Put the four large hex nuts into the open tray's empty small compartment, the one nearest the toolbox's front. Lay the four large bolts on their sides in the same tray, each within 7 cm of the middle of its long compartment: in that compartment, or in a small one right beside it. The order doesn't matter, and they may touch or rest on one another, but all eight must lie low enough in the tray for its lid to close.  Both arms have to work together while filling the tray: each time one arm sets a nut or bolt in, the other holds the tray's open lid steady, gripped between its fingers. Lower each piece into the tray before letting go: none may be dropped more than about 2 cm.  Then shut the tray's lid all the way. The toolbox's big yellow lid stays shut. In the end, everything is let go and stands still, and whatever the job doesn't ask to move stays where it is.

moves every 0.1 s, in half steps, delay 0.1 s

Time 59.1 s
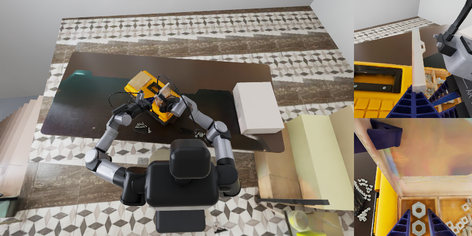C566 R479781400447573544564500577024e565731330 L473755403566526571575486435002e402735292

hold
R502490497
R506478495
R521460485500504500500
R533450475498506499500
R562464456498512499500
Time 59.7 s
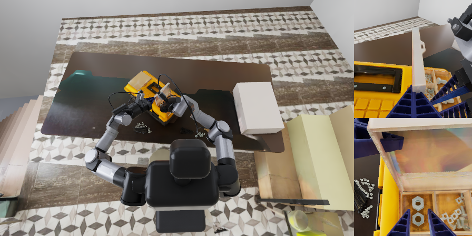C566 R482775398449573544565500576024e569730330 L473755403566526571575486435002e402735292

R586482439497520498500
R598498426495520496500
R598496423497522498500
R602516428497524498506
R598532430497524498506
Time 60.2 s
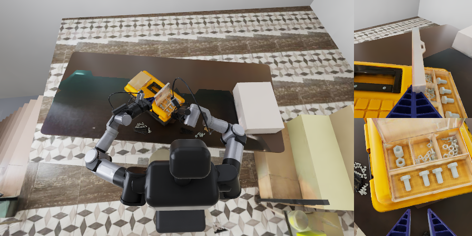C566 R508772380461576552581501559026e592733324 L473755403566526571575486435002e402735292

R594556435495526496500
R587572442495524496500
R582590445492524497500e547552438
R576598449492524497500e539556432
R572602451492524497500
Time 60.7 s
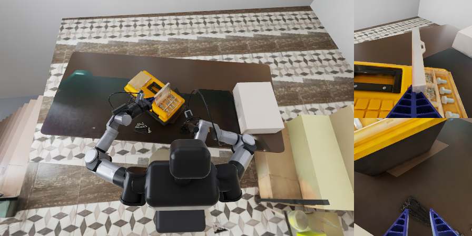C566 R531791367476579557593501537029e607743310 L473755403566526571575486435002e402735292

R572602451492524497500
R570600454494524498500
R567598455494522498500
R547588465494516498500
R531578478495510496500
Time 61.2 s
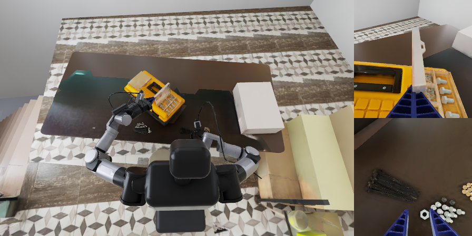C566 R546813358488581558598501520029e613751296 L473755403566526571575486435002e402735292

R513554489
R506538492
R502516497e498510486
R502508494e498508489
hold
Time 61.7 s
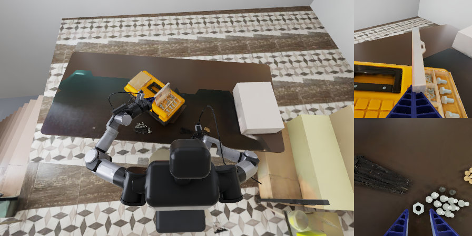C566 R549823356491582557599500517029e613755291 L473755403566526571575486435002e402735292

hold
hold
R501510498
R500518500
R500532497
R500542497
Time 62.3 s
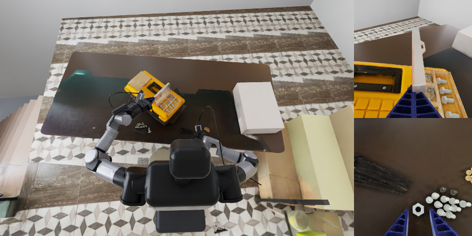C566 R549825357491582557599500517029e612756290 L473755403566526571575486435002e402735292

R501538496
R502526497
R501512498500502500471
R500504497499502502471
R500502497499500502486
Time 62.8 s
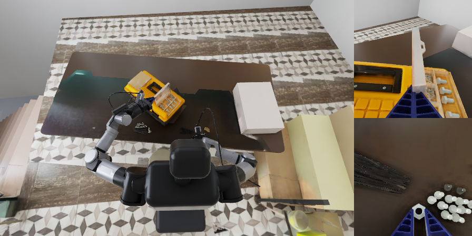C566 R549832357491582557599500516016e611758289 L473755403566526571575486435002e402735292

R500502497500500500486
R501502498500500500486
hold
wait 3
R501490498
R501478498
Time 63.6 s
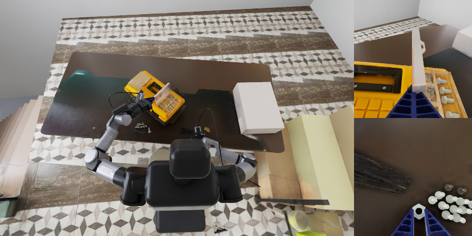C566 R549832356491582557599500516016e611757289 L473755403566526571575486435002e402735292

R498448503
R494426505
R468406521504490501490
R447396533504480501490
R434390544505476504490
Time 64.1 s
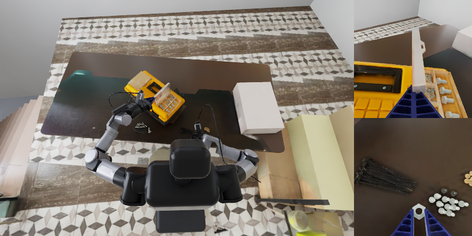C566 R546816357489582555598500520016e611753294 L473755403566526571575486435002e402735292

R428390544505474504490e470478562
R426390545508472503490e463476562
R427392543508474503490
R429396547506474502490
R425398549506474502490
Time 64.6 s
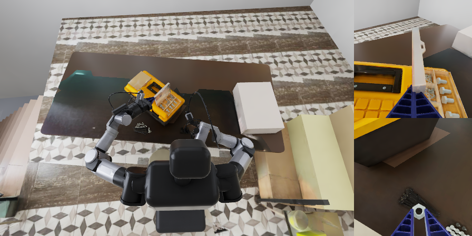C566 R527789367473580553590501544016e603745311 L473755403566526571575486435002e402735292

R417412556506474502490
R408426559505470504490
R402454567503472502490
R397478574503476502490
R402500567503478502490
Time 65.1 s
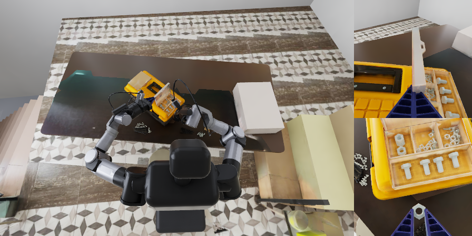C566 R503772382458578547575501566016e587735325 L473755403566526571575486435002e402735292

R411510564503480502490
R430516553500484500490
R447518543500492500490
R470524528
R485528514
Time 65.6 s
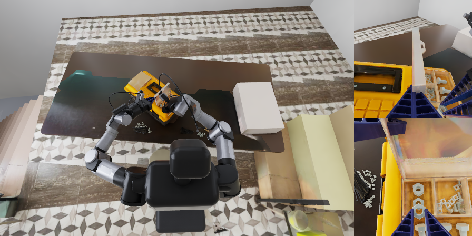C566 R484775395450576541564501577016e569731330 L473755403566526571575486435002e402735292

R495526506
R497524500
R500514500
R498504499
hold
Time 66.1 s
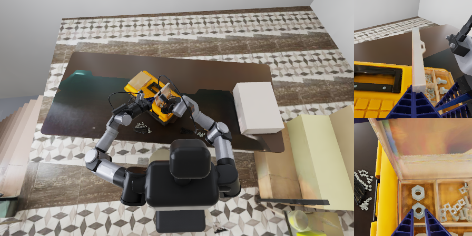C566 R483781396451577541564501576016e566733329 L473755403566526571575486435002e402735292

hold
R498500499501498498514
R498500499501498498508
R497498500500500500505
hold
hold
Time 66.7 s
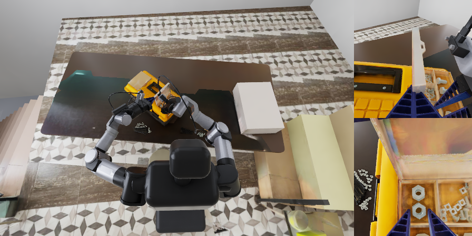C566 R483781396451577541564500577024e567732329 L473755403566526571575486435002e402735292

hold
R502486497
R506476495
R523456489
R539444484503500502500
R572446483506498505500
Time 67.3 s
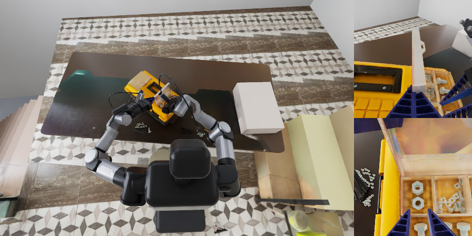C566 R487772394450576542565500576024e573731329 L473755403566526571575486435002e402735292

R598458477507498507500
R596468480507500507500
R578472480505500506500
R555480485
R539486491503500502500
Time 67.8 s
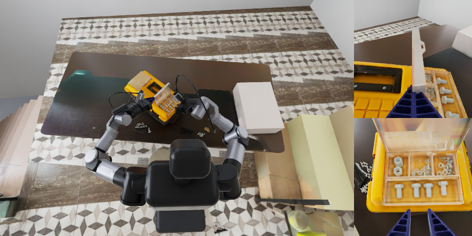C566 R509764390446571545564500576024e593733324 L473755403566526571575486435002e402735292

R516494495
R504498498
hold
hold
hold
R500500500500498500477 L505500496504500505500
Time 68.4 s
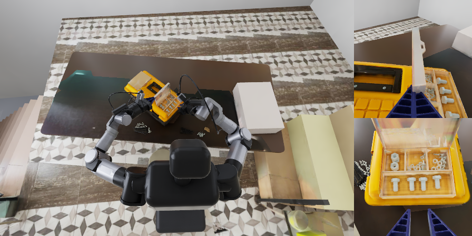C566 R511763389446571546564500577024e597733323 L473755403566526571575486435002e402734292

R500500500500500500477 L509498494509500511500
R502500501500500500490 L519500484518500523500
L525502479523500529500
L524500480518504520500
L528506478520504524500
